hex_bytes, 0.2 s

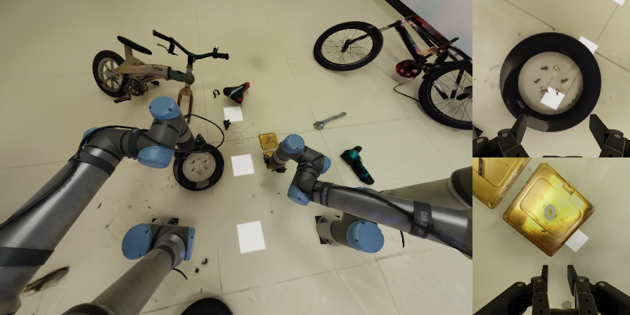R 226 750 233, 0 100 -1, 77 -1 -64, 31. L -192 604 258, 0 100 0, 80 0 60, 88. Camera 807, 3 93 37, 100 -3 0

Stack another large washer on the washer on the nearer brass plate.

50A85180080C812749A61800800800800800800000
